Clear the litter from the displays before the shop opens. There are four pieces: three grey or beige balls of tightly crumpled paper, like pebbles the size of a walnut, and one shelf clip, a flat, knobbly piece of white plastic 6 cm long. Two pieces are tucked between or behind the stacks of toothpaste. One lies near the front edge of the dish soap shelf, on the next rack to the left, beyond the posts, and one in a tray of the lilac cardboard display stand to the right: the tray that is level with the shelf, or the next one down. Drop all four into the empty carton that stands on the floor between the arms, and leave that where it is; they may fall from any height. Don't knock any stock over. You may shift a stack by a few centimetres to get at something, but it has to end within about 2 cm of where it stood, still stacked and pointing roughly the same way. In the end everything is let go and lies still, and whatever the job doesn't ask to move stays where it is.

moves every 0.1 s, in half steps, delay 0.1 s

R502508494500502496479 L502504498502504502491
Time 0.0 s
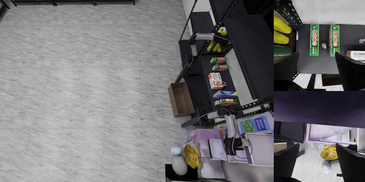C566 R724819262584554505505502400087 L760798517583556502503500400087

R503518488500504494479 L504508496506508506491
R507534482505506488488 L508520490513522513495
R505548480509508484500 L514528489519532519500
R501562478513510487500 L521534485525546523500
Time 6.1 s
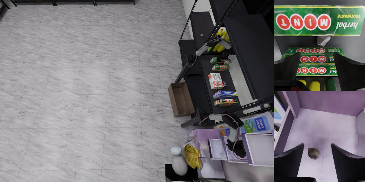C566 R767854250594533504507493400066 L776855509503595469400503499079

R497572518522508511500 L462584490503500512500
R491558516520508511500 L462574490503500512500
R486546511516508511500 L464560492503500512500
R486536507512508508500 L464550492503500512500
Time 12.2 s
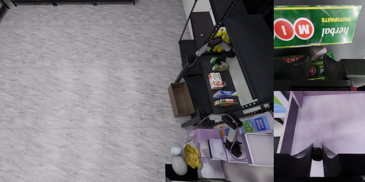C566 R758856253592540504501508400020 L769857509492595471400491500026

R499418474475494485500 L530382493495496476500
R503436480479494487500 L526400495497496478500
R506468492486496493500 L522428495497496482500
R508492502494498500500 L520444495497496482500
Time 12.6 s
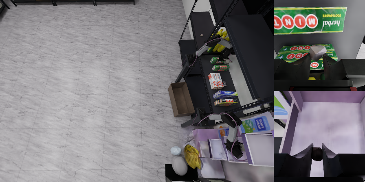C566 R758853252593538504503504400020 L771846509495595471400495500026

R508492502 L518468497499496486500
R504492498 L518484497498496492500
R504490498494498498500 L516482497498496492500
R506488498494498498500 L514482497498496492500
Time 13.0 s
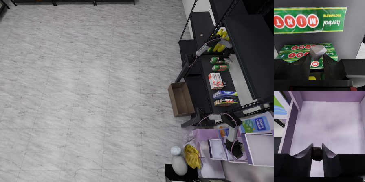C566 R758853252592538504502504400020 L771846509495595471400495500026

R506488498494498498500 L514482497498496492500
R506488498494498498500 L514482497498496492500
R506488498494498498500 L514482497498496492500
R506488498494498498500 L514482497498496492500
R504488498494498498500 L512482497498496494500
R504490500 L512482499498498494500
R502490498 L510484498498498494500
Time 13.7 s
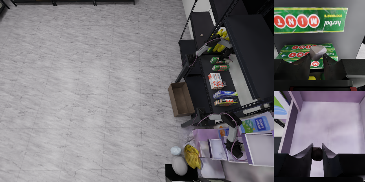C566 R758853252592538504502504400020 L771846508496595470400496499026

R502490500 L508486498498498494500
R502490500 L508486498
R502490500 L508486498
R502490500 L506486498
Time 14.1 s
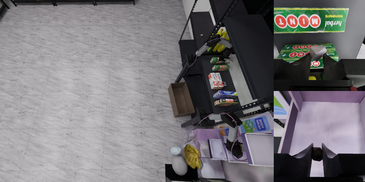C566 R758853252592538504503503400020 L771846508497595470400496499026

R502490500 L506486498
R502490500 L508486498
R502490498 L506486498
R502490500 L508486498
R500490498 L508486498
R500490498 L508486498
R498490502504502500500 L500484492
R494488506510504500500 L495482486500498496500
R485482517528508503500 L473474471502496496500
R477474525544514508500 L456468458504496496500
R469462527558522510500 L428462445506492496500
R463450520562526511500 L406466440508488498500
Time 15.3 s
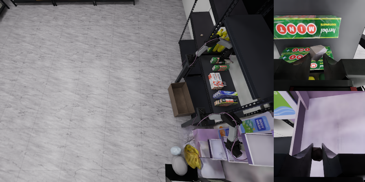C566 R756854259590542510500523403020 L768843502498596470400497499026

R447444518564534513500 L392470439510484500500
R437444521563538517500 L388472443508480498500
R419442529557542522500 L384476449506478498500
R406440534551544526500 L382478455504478498500
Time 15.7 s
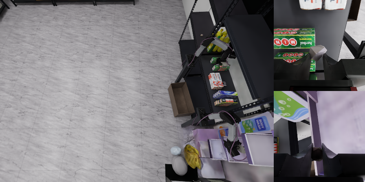C566 R747848267587547514481559421020 L751837489500596473400499498026

R394444544537544534500 L380480461502478498500
R390452553522542539500 L379484465500478498500
R393460572506538546500 L379486471496478498500
R396470594498534552500 L379488477494480498500
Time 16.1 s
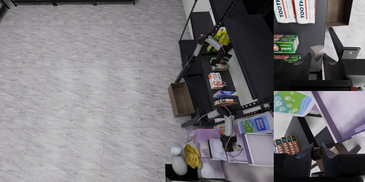C566 R728837279579561504451567444020 L727832478503595470400501495026

R412480602490530554500 L379488485490480500500
R424486599482528555500 L378490487486482501500
R440492598476526549500 L380490493482484503500
R450494596474526545500 L382492495482486505500
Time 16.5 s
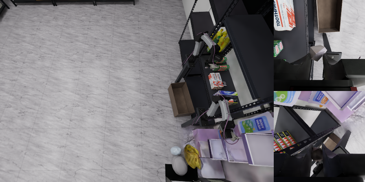C566 R718831295563577488432547444020 L708829473502592462400500495026

R462494596471520533500 L402496502484486507500
R466492595469518523500 L420500503486486507500
R472482593468506507500 L450504506492484506500
R478488557482508501500 L480508507496486502500
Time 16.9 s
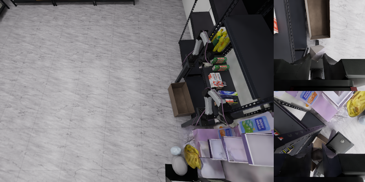C566 R714828314551579467426522437020 L689826472497587451400495497026

R485492517494510502500 L502510508500486498500
R492490498500508502500 L510512508502490496500
R494490498500506502500 L510512506502494496500
R496490498 L510512506502496494500
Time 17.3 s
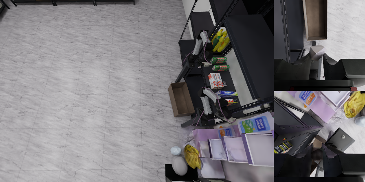C566 R712828318551578462425519437020 L687826472497586450401493492026

R496490500 L510512508502496494500
R496490500 L510512506502496494500
R496490500 L510512506502496494500
R496490500 L510510506502496494500
R496490500 L510510506502498494500
R498492498 L510510506502498494500
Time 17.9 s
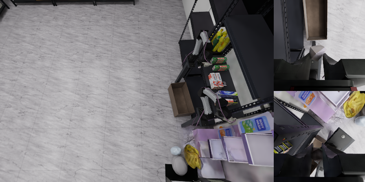C566 R712828318550578462424518438020 L687826472498586450401493492026

R498494498 L508510506502498494500
L508510506502498494500
L510510506502498494500
L510510506502498494500
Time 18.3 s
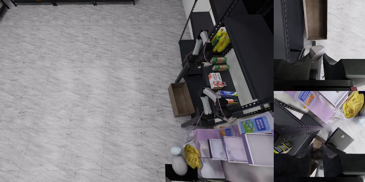C566 R711827318550577461423518438020 L687826472498586450401493492026

L510510506502498494500
L510510506502498494500
L510510506502498494500
L508510506
L506506504
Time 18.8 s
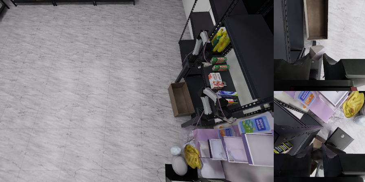C566 R711827318549578461423518439020 L687827472499587450401494491026

L504502502
hold
hold
hold
R497492514490496496500 L500502500500500500540
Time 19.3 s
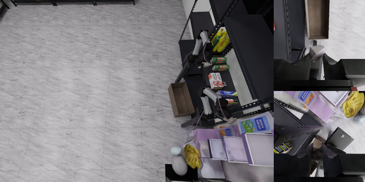C566 R711827318549578461423518439020 L688827473500587451401495490026

R495484528480492493500 L500502500500500500540
R492476538475486487500 L500502500500500500528
R490472540475482483500 L500500500500500500506
R488476540483476481500
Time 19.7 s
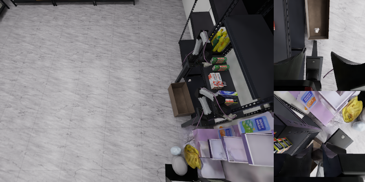C566 R711824323556572459430515430020 L688827473500587451401495490068

R486478537489476482500
R484480539495464482500
R484480541497454482500
R486480541501446484500
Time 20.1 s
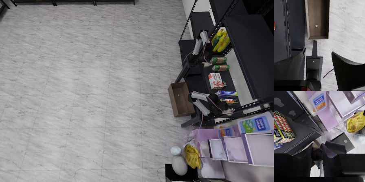C566 R709820330571564470450516415020 L688827473500587451401495490070

R486480539503446486500
R486482539503444488500
R488482538505442488500
R488482538504438490500
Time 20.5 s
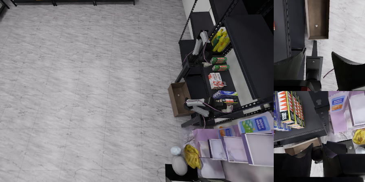C566 R707817337580559499484520403020 L688827473500587451401495490070

R490482540504436490500
R492482540506436492500
R492482544506434494500
R492484546506432498500
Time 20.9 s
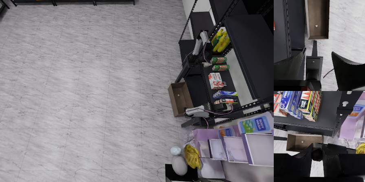C566 R705814343577556531523521405020 L688827473500587451401495490070

R492486548506432502500
R492490552504432504500
R492494554502432506500
R505502570500436508500
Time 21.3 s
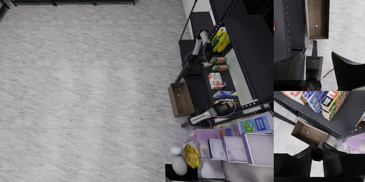C566 R703811350559555559558523421020 L688827473500587451401495490070

R519510583496438510500
R516522603490434512500
R501532614488430509500
R485548613482444507500
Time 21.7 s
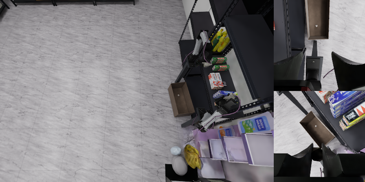C566 R705809366528556578584525452020 L688827473500587451401495490070

R485556611480456503500
R471562613480458499500
R469568613482464495500
R468568595486472493500
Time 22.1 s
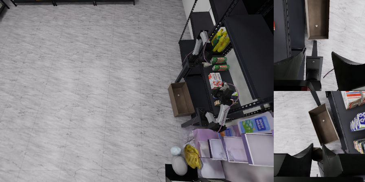C566 R700816390499564577596523482020 L688827473500587451401495490070

R471564579488478492500
R478550549490486492500
R487538531494490492500
R497524514496496494500
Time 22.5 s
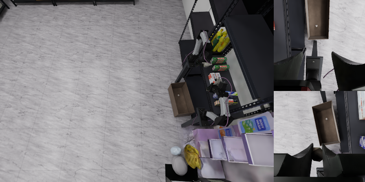C566 R695823402492568573598520492020 L688827473500587451401495490070

R504518502
R504516498498500496540
R504512496500500496540
R502512496500498496530
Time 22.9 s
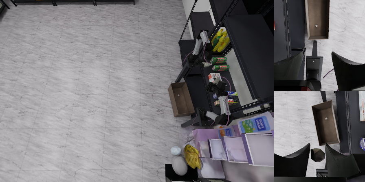C566 R695824403493568573598519492058 L688827473500587451401495490070

R502512496500498496508
R502512496
R502512496
R502512496
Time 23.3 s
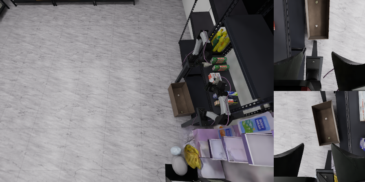C566 R695824403493568573598519492065 L688827473500587451401495490070

R502512496
R502510494
R502506496
hold
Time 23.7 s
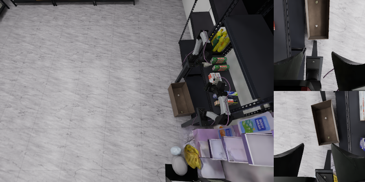C566 R695826403493569572598518492065 L688827473500587451401495490070

hold
hold
hold
hold
hold
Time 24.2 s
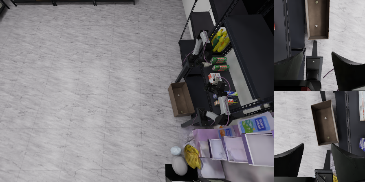C566 R695826403493569572598518493065 L688827473500587451401495490070

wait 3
R508498504498502500500 L510498510500494500500
R516498509 L519494519500488500500
R535496523494502496500 L544486550498472502500
R555494536490502494500 L567482573498456502500
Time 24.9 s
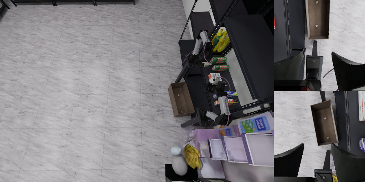C566 R697827403494570571598516492065 L690826476503587451401495486070

R580486553490502492500 L580478599494438502500
R593482562492500492500 L581478616494428500500
R603484566492496492500 L569482623492422496500
R607488565492492494500 L557486621492422494500
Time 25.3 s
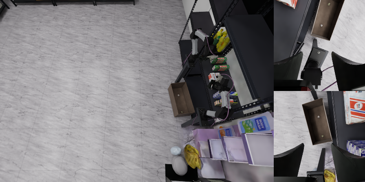C566 R712827412501575566598511486065 L704821495523584451414494449070

R611492563494490494500 L539488612494424490500
R611496563496490494500 L528488607497428488500
R612500559498488496500 L514488589499438488500
R614504557498488496500 L507486572501448486500
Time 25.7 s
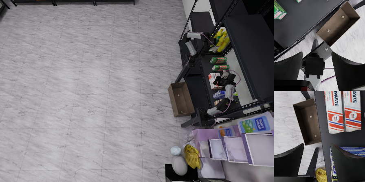C566 R729828420503578562599507486065 L709820512545581463441496419070

R616510553500488496500 L500484558501458486500
R616516551500488496500 L498482558501454484500
R616524547502486498500 L494480556501450486500
R618530543504486498500 L492482554503448486500
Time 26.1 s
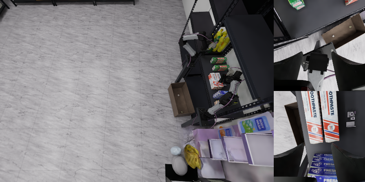C566 R749831428504580560599503489065 L709819522558578477463500407070

R615538537504486498500 L486482549505448484500
R613544535504486498500 L478482543507456486500
R607556533506484500500 L472480537509454484500
R603568528506484500500 L470480541509444484500
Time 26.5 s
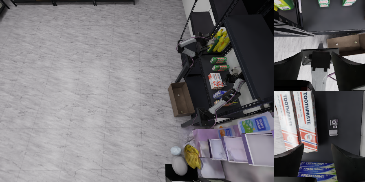C566 R769838433504580560600501493065 L707817531568573503500504400070

R581570521506484502500 L466480541511436486500
R565566517506486504500 L464480539512434491500
R541548514506488504500 L464480539512428497500
R530534511506490504500 L464482539512428503500
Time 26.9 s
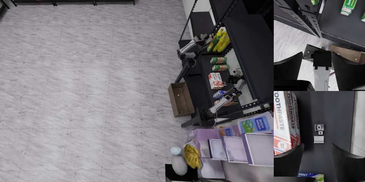C566 R782849436501580561600500498065 L702814538565568534540508408070

R516518509506492504500 L464482543510428508500
R508510506506494504500 L468482547505430514500
R502502504504498504500 L474482555499438518500
R500500506 L479484561495446520500
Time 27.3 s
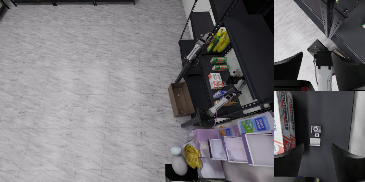C566 R784852437499579561600500501065 L696812546537569562578513439070

R500500504 L481486571491456520500
R500500504 L481486577489462518500
R500500504 L484490601485476515500
R500500504 L487492620479488513500
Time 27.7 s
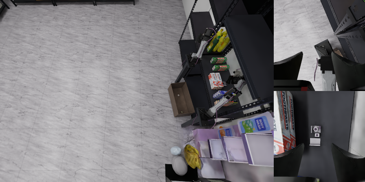C566 R784852437499579561600500501065 L692811557514574565590518460070

R500500504 L508504634476512507500
R500500504 L522510641476526501500
R500500504 L536518640478536493500
R500500504 L546520640483542487500
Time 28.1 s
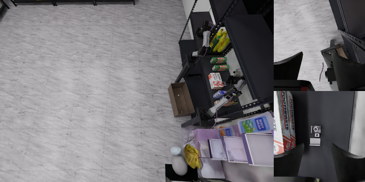C566 R784852437499579561600500502065 L692813580509584553589517458070

R500502504 L560528639487548483500
R500506502 L570532637489552480500
R502510500 L578538633493554478500
R502510498 L587544632495556476500
